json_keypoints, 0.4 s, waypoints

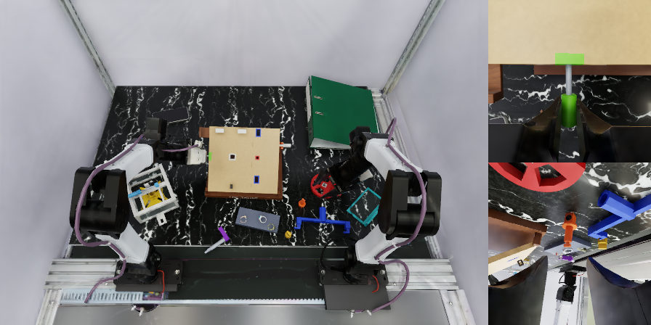R 240 -228 93, -5 37 -93, -90 -42 -11, 44. L 368 180 97, 30 -72 -62, -89 3 -46, 15. Camera -178 10 968, 51 1 -86, 0 -100 -1
{"right": {"points": [246.1, -272.0, 204.3, 268.3, -214.7, 96.5, 211.0, -241.2, 89.3]}, "left": {"points": [331.8, 266.8, 172.2, 352.0, 180.6, 89.3, 383.1, 179.4, 105.5]}}

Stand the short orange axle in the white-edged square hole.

{"right": {"points": [254.5, -234.3, 215.1, 261.9, -185.4, 101.0, 224.7, -237.8, 94.5]}, "left": {"points": [332.2, 264.9, 173.3, 359.0, 178.5, 93.8, 376.7, 177.8, 103.1]}}
